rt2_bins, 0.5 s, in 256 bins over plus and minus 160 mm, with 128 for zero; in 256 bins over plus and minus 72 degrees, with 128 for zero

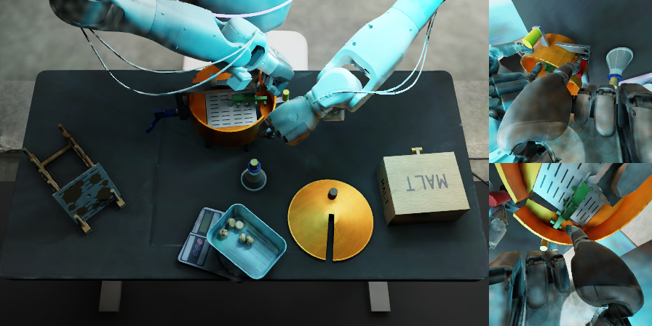R 272 80 133, 15 -8 -99, 2 -100 8, 33, tips -49 -75 199, -45 -118 200, -24 -78 97, -3 -79 92, 16 -86 82. L 375 86 123, -25 -23 -94, 74 -67 -3, 11, tips -41 88 191, -41 108 191, -24 80 99, -4 81 93, 15 86 83. Camera 988 7 1223, -43 1 -91, 2 100 0

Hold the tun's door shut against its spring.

0 128 124 128 129 129 125 157 128 128 128 128 128 128 128 128 128 128 128 128 128 128 128 128 128 144 128 128 128 255 128 128 128 128 128 128 128 128 128 128 128 128 128 128 128
